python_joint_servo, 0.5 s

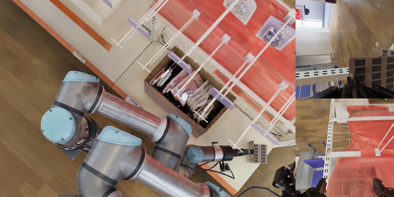R joints 11 -149 128 -85 -35 -68, 371 -368 1088, 83 0 -55, 2 100 3, 88. L joints 19 25 47 -231 -66 -98, 483 -354 311, 67 -68 -31, -22 22 -95, 8. Camera 98 -19 2134, 14 12 -98, 66 -75 0
right.servo_j([0.194, -2.605, 2.234, -1.482, -0.614, -1.192])
right.gripper.move(0.088)
left.servo_j([0.332, 0.433, 0.816, -4.038, -1.151, -1.718])
left.gripper.move(0.008)

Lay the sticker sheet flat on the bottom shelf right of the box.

left.servo_j([0.294, 0.456, 1.051, -4.041, -1.163, -1.833])
left.gripper.move(0.000)
